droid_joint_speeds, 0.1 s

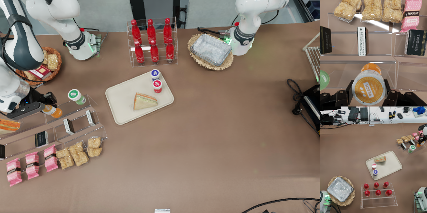R joints 0 -4 -1 -133 1 129 -24, 499 -7 223, 0 0 -100, 39 -92 0, 55. Camera 818 540 949, -38 -3 -92, 4 100 -4

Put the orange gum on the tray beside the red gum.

[0.00, -0.07, 0.00, -0.03, 0.00, -0.04, 0.00, 0.82]
